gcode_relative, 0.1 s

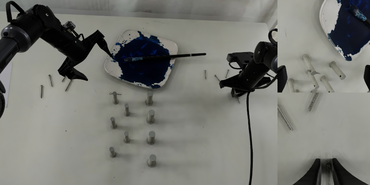R 407 -351 12, 1 0 -100, 10 -99 0, 14. L 421 128 140, 8 -49 -87, 54 -71 45, 99. Camera 4 0 716, 49 -1 -87, 2 -100 2

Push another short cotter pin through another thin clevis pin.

T1 G91 G1 X0.6 Y0.6 Z0.0 A0.0 B-0.1 C0.2 S7.1
T2 G91 G1 X0.0 Y0.0 Z0.0 A0.0 B0.0 C0.0 S99.7
